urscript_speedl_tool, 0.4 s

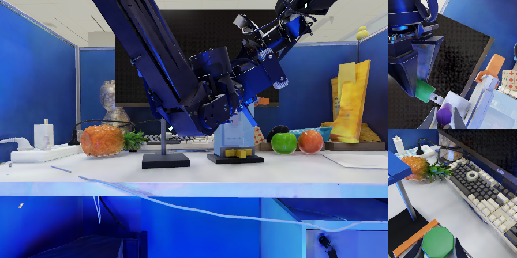R 111 -153 611, -74 40 54, 58 -2 81, 24. L 115 -94 533, 41 -33 85, 50 86 9, 12. Camera 99, 0 2 100, 100 1 0

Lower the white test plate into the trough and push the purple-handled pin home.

speedl(in_tool([-0.012, -0.001, 0.005, 0.00, 0.00, 0.00]), a=5) # right
rq_move(218) # right
speedl(in_tool([0.000, 0.000, 0.000, 0.00, 0.00, 0.00]), a=5) # left
rq_move(252) # left
